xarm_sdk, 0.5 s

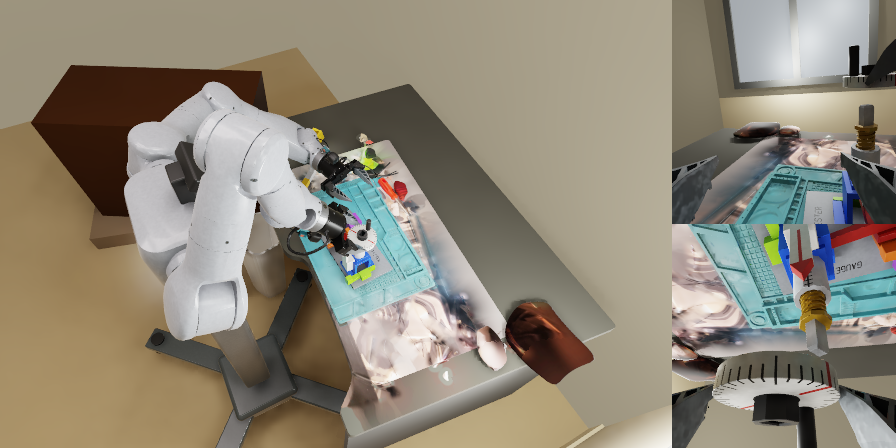R 387 -75 216, 68 -20 -71, 29 96 0, 76. L 478 91 165, 27 -96 1, -96 -27 -7, 82. Camera 68 -577 1118, 26 51 -82, 89 -45 0
right.set_servo_cartesian([386.8, -74.9, 216.4, -179.9, 45.1, 163.4])
right.set_gripper_position(778)
left.set_servo_cartesian([478.3, 90.9, 165.2, -85.6, -86.0, -168.7])
left.set_gripper_position(844)

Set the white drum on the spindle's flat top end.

right.set_servo_cartesian([394.6, -55.6, 212.4, -179.8, 45.0, 165.9])
right.set_gripper_position(616)
left.set_servo_cartesian([477.7, 91.0, 164.6, -86.9, -86.0, -167.6])
left.set_gripper_position(847)
